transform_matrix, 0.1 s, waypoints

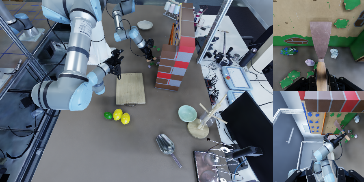R 270 -334 328, 52 85 -3, -1 -4 -100, 55. L 511 -113 97, 60 -7 -80, -13 -99 0, 28. Camera 420 -1129 1000, -3 58 -82, 100 6 1
right matrix: 0.855 -0.007 0.519 0.270 -0.518 -0.036 0.854 -0.334 0.013 -0.999 -0.034 0.328; gripper: 0.055
left matrix: 0.793 -0.125 0.597 0.511 -0.101 -0.992 -0.073 -0.113 0.601 -0.002 -0.799 0.097; gripper: 0.028

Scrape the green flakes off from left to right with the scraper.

right matrix: 0.858 -0.009 0.514 0.270 -0.514 -0.047 0.857 -0.334 0.017 -0.999 -0.045 0.328
left matrix: 0.808 -0.127 0.575 0.498 -0.104 -0.992 -0.072 -0.162 0.580 -0.001 -0.815 0.118; gripper: 0.000
